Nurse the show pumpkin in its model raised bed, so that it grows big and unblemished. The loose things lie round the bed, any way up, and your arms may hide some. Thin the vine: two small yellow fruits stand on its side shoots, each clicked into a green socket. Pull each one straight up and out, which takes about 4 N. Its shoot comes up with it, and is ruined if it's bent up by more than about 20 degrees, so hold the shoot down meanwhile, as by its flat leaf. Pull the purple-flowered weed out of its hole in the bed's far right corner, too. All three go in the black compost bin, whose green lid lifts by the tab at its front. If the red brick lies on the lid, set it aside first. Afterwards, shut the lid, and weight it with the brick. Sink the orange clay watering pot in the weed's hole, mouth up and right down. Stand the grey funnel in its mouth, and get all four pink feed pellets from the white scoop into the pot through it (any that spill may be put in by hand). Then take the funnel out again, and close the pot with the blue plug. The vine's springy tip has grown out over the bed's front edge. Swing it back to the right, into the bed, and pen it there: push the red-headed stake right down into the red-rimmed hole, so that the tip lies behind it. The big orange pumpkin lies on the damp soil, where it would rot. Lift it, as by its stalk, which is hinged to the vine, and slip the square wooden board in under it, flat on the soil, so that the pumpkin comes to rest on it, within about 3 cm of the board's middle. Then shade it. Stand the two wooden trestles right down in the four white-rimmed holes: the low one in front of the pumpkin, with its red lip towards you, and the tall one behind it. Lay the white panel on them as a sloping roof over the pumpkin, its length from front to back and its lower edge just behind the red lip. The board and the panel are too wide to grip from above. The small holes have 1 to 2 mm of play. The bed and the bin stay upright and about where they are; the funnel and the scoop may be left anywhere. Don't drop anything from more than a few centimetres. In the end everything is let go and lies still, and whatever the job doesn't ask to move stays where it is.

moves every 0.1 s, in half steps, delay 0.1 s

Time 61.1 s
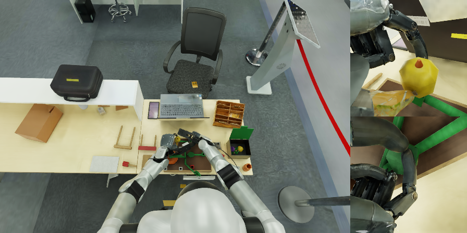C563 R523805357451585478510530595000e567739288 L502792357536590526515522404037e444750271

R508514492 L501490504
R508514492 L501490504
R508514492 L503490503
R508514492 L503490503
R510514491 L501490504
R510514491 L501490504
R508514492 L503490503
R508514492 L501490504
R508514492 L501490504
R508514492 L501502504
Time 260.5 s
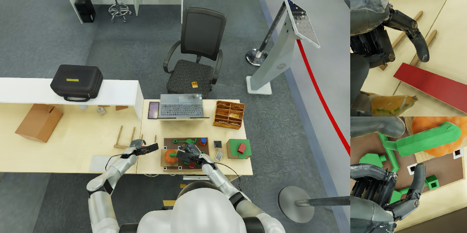C563 R508787331429570494483492598038e581764258 L447808349522597490525484404046e408738273

L506508507505516511500
L503508510508516514500
L503506512508518512500e517508501
L504502507505512509500e513512496
L504508501505512509500
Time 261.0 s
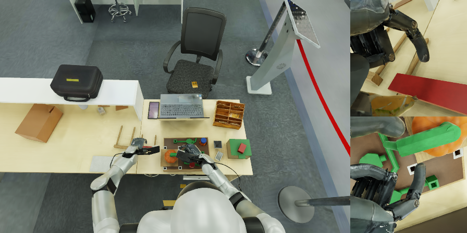C563 R508787331429570494483492598038e581764258 L447810351510599493512492401046e411739274

L506512498508520514500
L503508503508518514500
L504500505504510507500
L503496503
L503498503e503506495
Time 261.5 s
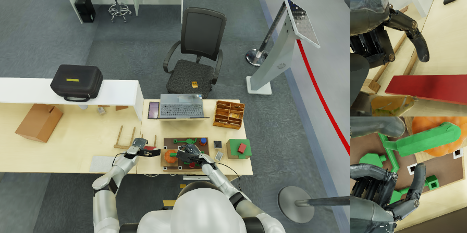C563 R508787331429570494483492598038e581764258 L447812351501600496502496400046e413740274

Le503506495
L503502497
hold
hold
hold
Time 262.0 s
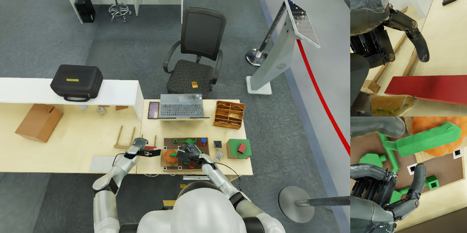C563 R508787331429570494483492598038e581764258 L448812351500600497501497400046e413741274

hold
hold
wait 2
L500508500
L500516500
L500518500
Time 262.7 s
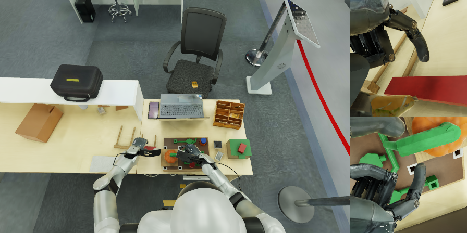C563 R508787331429570494483492598038e581764258 L447813351501600497501497400046e414741274

L502516499
L502514499
L501514498
L499514498
L499514498
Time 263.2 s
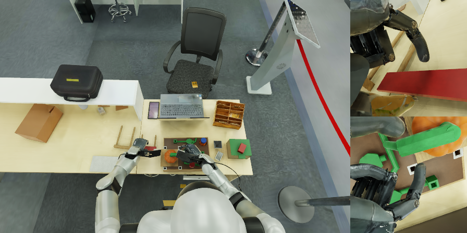C563 R508787331429570494483492598038e581764258 L448816351501600497501497400046e417742275

L500508500e511510495
L502504499e507508494
L501504496
L499504496
hold
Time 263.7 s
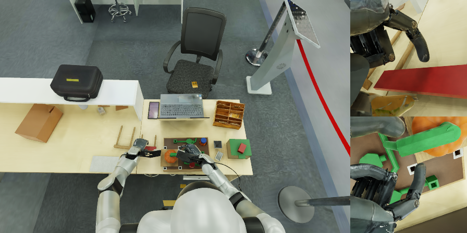C563 R508787331429570494483492598038e581764258 L448817352501600497501497400046e419743274

hold
L500502500500500500460
L500502500500500500460
L500500500500500500475
L500500500500500500475
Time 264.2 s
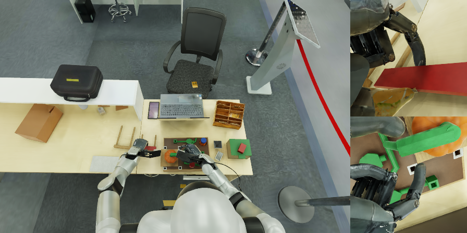C563 R508787331429570494483492598038e581764258 L447817351501600497501497400029e418743274

L500500500500500500475
L500474500
L500450500
L495464504
L491484507
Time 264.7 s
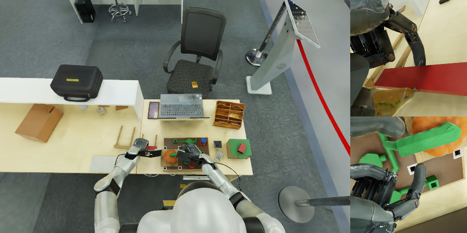C563 R508787331429570494483492598038e581764258 L449813350501600496500496400029e415742273

L497494503
L499494504
L497496505
L497496505
L499496502
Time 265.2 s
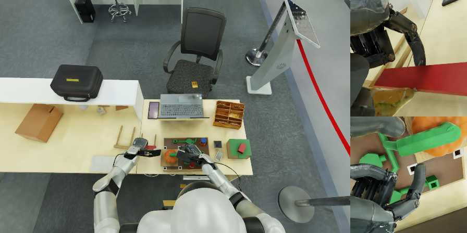C563 R508787331429570494483492598038e581764258 L448812351500600497501497400029e414742273

hold
hold
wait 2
R506492498496496509496 L507484502496502487490
R512484499495494518500 L513468503492506471490
R521488502494496522500 L523460508490506465490
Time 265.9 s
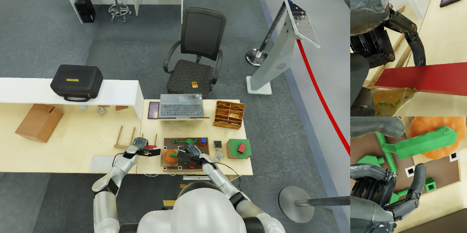C563 R508786331426567491481493598038e582764258 L449809351508599494499494400029e413741273

R521494500494494522500 L534462509490506465490
R525502501493496521500 L550462509493504469490
R526504503493496519500 L560462508494504471490
R519506503496498514500 L552472506495504476490
R520504505497500513500 L551472504496502478490
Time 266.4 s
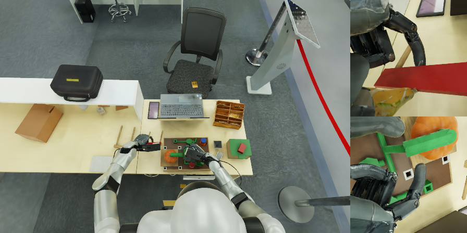C563 R512784330415550484478494597038e586764258 L460800353536592486492488401029e415740276

R522502504496498516500 L561470502495500476490
R526506503494498514500 L569468502495500474490
R516504504496500507500 L547480497498502484490
R518504505496500509500 L545482496498502486490
R522504504496500514500 L557476495497500482490
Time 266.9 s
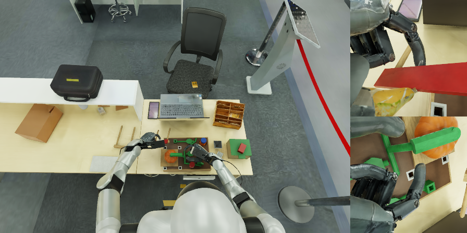C563 R517785330410539481477495597038e588764258 L473793354552584483490487401029e420740277

R529506506496500514500 L572472490496500478490
R520502505498500509500 L550482492498500484490
R521502507496502509500 L547482491498498484490
R525500508496500514500 L559476488498496480490
R531502508496500514500 L572474482498498478490
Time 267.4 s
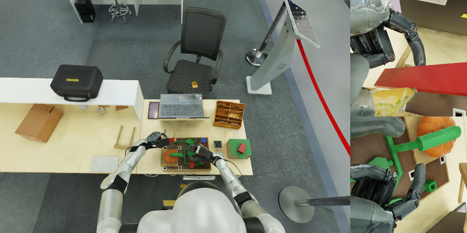C563 R522785331406527479477496597038e590764258 L486786352565574483489487401029e424743277

R521500507496502509500 L548484487498498486490
R521500507496502509500 L548482485498496486490
R527498507496502514500 L557478482499494482490
R532498510494504514500 L570474474498496478490
R521498507496502509500 L548484480498496484490
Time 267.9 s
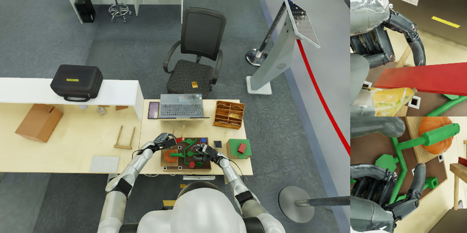C563 R527785332404517479478497597038e592764259 L499780350575564485491488401029e428746274

R521496507496502509500 L546484479500494484490e530526473
R527494507495504512500 L555478474500490479490
R530494510494506514500 L569476464499490475490
R519496507496504509500 L544488473498496486490
R518494505494504510500 L540488472498492486490
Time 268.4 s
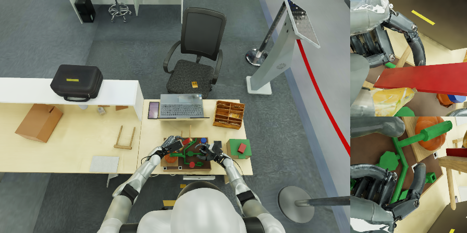C563 R533784334402504481481500598038e593763259 L513774344587549491496489401029e437753267

R521490507493506512500 L544482471501486481490
R521494507493506510500 L550484465500488479490
R513496503496504507500 L531494477499494488490
R509496504496504507500 L524494481499492488490
R507494504496506507500 L522492483503488487490
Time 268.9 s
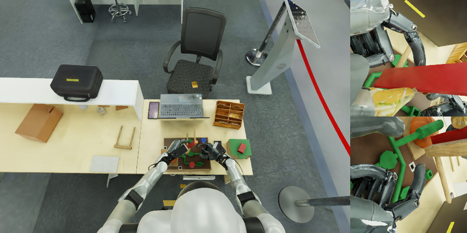C563 R537782335401494485484503599038e594764258 L521770339593537500505489401029e443757260

R507494502496506507500 L525494478501490487490
R504494501496504507500 L522494481499490490490
R503496503497502505500 L519496484500492492490
R501496502 L513498488500496494490e502500499
R499496502497504505500 L510500491500494494490e502500499
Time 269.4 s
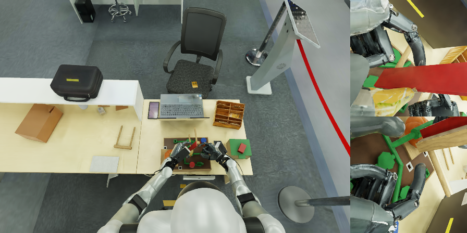C563 R538781335401489488487506599038e593764257 L525769336595529509512489401029e448759255

R497494503494506508500 L507500496502490493490
R496496501494508508500 L512500492501488489490
R496494501496508507500 L516502489499488490490
R494496500496506507500 L514502492500490492490
R496498501 L509502495500494494490
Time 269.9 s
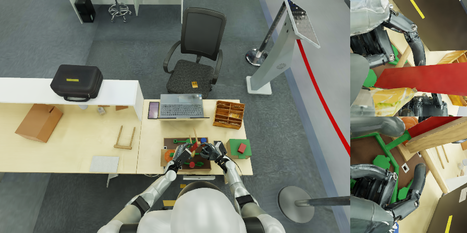C563 R537779335402482494492509599038e591765255 L528768334596521519521489403029e451759253

L505502496
hold
hold
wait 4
R492494502
R485490504499498498500
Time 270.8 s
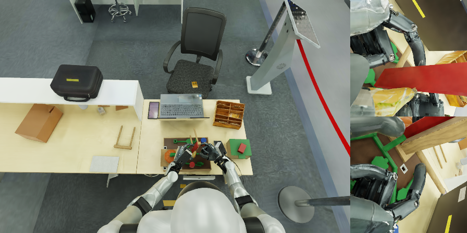C563 R536779336402481495493510599038e590765254 L529768334596519520523489403029e454759252

R480488503
R482492501
R481494499
R483496499
R485496498
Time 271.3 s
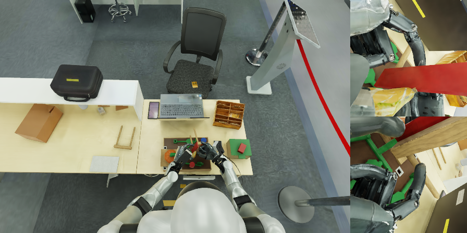C563 R532777336402481495492511599038e588765255 L529768334596519520523489403029e454759252

R485496498
R485496498
R491498498
R496500499
hold
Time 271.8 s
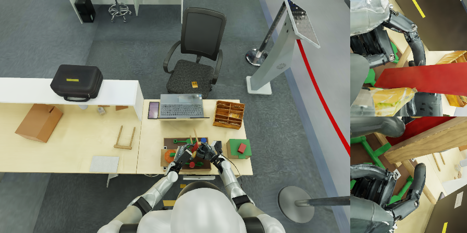C563 R530777336402481494492510599038e586765254 L529768334596519520523489403029e454759252

hold
hold
R498498499500500500464
R498498499500500500464
R500500500500500500489
R500500500500500500489
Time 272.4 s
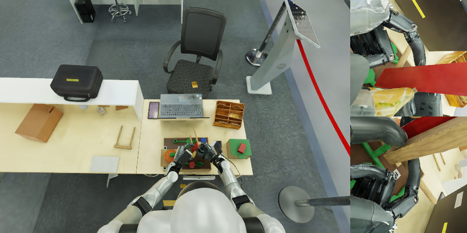C563 R529777336402482495493510599015e586765254 L529768334596519521523489403029e454759252

R499500498500500500489
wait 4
L500500500500500500526
L500500500500500500526
L500500500500500500519
L498500501500500500506
hold
hold
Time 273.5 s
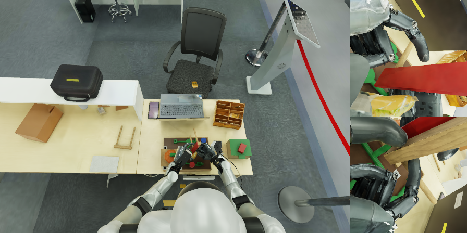C563 R529777336402482494492510599015e586765254 L529768334596519520523489403046e453759252

hold
L478484487
L454470476
L453478474
R510506497492494494490 L470492483510510507500
R519514495483490490490 L487496489522518513500
R531514498482488488490 L489496499529520515500
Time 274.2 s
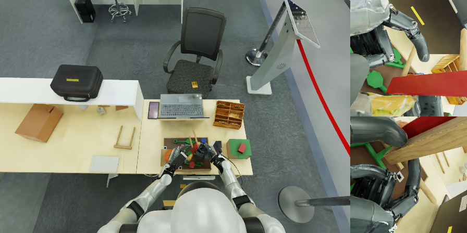C563 R530778335402484492489515598015e587765254 L521763329597520517518494402046e444761249

R531512500484488486490 L493500504529522515500
R534508503487488483490 L491502507529522515500
R534508503489486482490 L494502508531520516500
R532508503491486482490 L496502507530520517500
R530506504493486481490 L496502509530520517500
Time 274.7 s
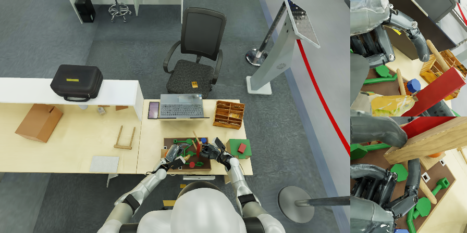C563 R537782334402497481481532593015e594764257 L520763329596529504498522403046e437758257

R528506503495486481490 L496502509530520517500
R526506503497486480490 L498504509530520517500
R523506500498486480490 L501504510530518519500
R520506498500484479490 L503504510530518519500
R516506498502484479490 L504502507530516519500
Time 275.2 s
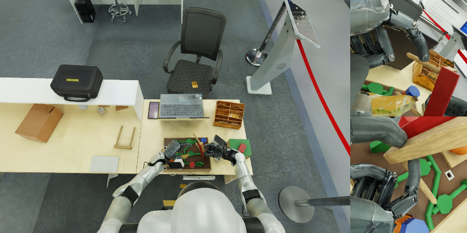C563 R543785333406513467475540588015e600761262 L520764330590543497476545414046e436753267

R512506499504484478490 L505502505531514521500
R510504497507484479490 L508502500531512522500
R507504496507484481490e526482520 L508502500531510522500
R505504495509484481490e526482520 L507502494530504525500
R503504497511484480490 L509500489528500525500
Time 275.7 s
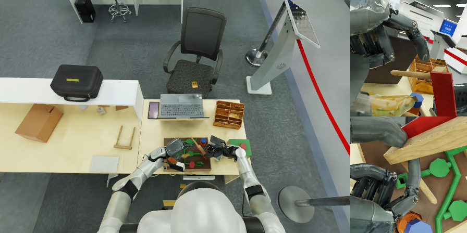C563 R546787331417532454469542585015e604758267 L522766330579561502456559432046e435748273

R499502496511486480490 L510500483526494526500
R499502496510486483490 L508500483523488523500e469494500
R501500498507490490490 L504500486514492515500
R499500498506492492490 L504500491510488512500
R499502496507492490490 L506500492510484512500
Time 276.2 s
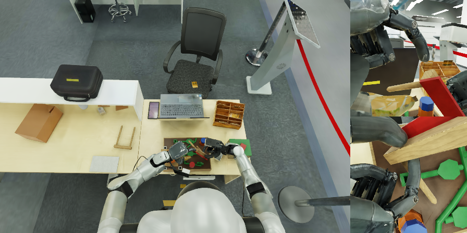C563 R546788330428547448465540585015e606755270 L524766327565573520449562440046e429747273

R498500499507492490490e513488511 L508504485508486512500
R500500500505494495490e513488511 L506504490505490509500
R502500499506492492490 L506504492504488507500e509518479
R499502498509492489490 L505508496505482509500e514522475
R498500499509490489490 L512510492504478507500
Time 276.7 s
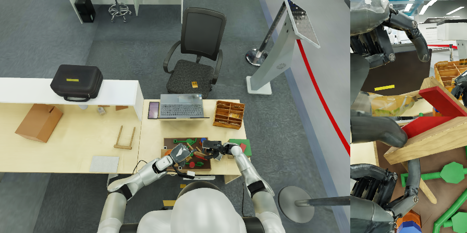C563 R545789329436555446462538584015e608753272 L525767326553578534451561437046e429749271

R498500501505494495490 L509504495501488504500
R501496502 L508500492
hold
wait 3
L507510502500500500496
L510518507
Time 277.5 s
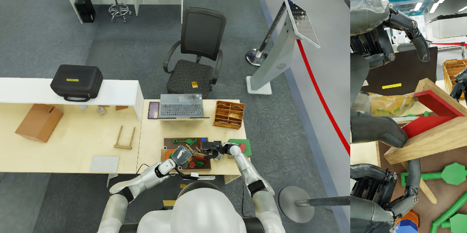C563 R545790329440559446461537584015e608753273 L526768325549579538455560434046e431751268

L510520507
L510516506
L509512504
L507510502
L507510502
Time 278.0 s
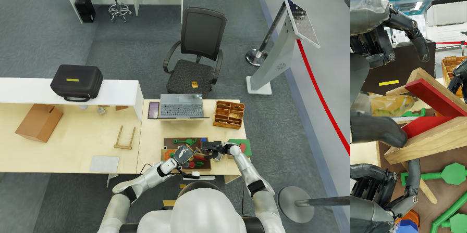C563 R545789329440559446461537584015e608753273 L529772327549579538455560434046e434752269

L505512503e514506492
L505510503e514508492
L505508503
L502504501
hold
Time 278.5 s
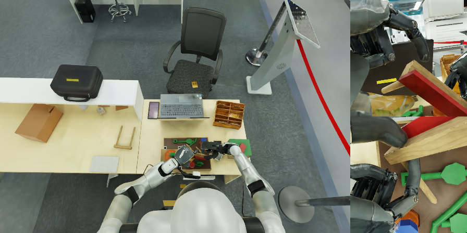C563 R545789329440559446461537584015e608753273 L530774327549579538455560434046e437753268

hold
hold
L499500502502500499460
L499500502502500499460
L500502500500500500481
L500502500500500500481
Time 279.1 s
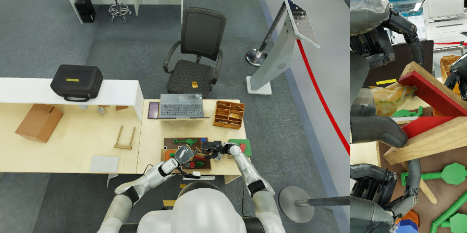C563 R545789329440559446461537584015e608753273 L530774327549578538455560434023e437753268

L500500500500500500481
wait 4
R500500500500500500526
R500500500500500500526
R500500500500500500517
R500502500500500500505
hold
hold
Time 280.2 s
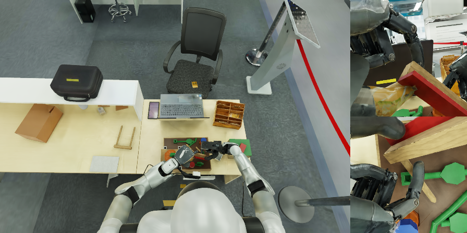C563 R545789329440559446461537584032e608753273 L530774327549578538455560434023e437753267

hold
R519480509
R539460520
R538456525
R521472517502496501500 L475492490486498494490
R511482509502490506500 L447486480470496490490
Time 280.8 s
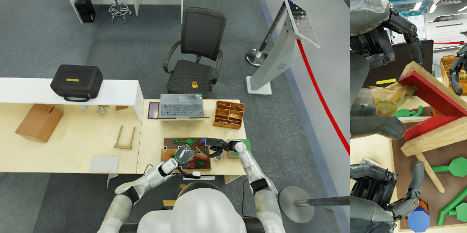C563 R550783332440559445460537584032e611750275 L529773327550579537456559433023e436753267

R502488508502490506500 L431484476470496488490
R493494506502492506500e503482520 L432480473474494489490
R490496503499492504500e503484518 L444482476479494491490
R491496505499492504500 L444484476480496489490
R483494505502492506500 L437482476477494486490
